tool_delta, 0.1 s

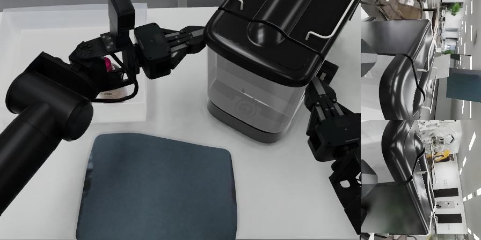R 197 621 346, -25 9 97, 97 10 24, 0. L 16 621 457, 92 11 37, 38 -8 -92, 0. Camera 843, -4 90 42, 100 4 0

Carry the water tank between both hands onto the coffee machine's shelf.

R499498498501500501500 L500502500499500500500
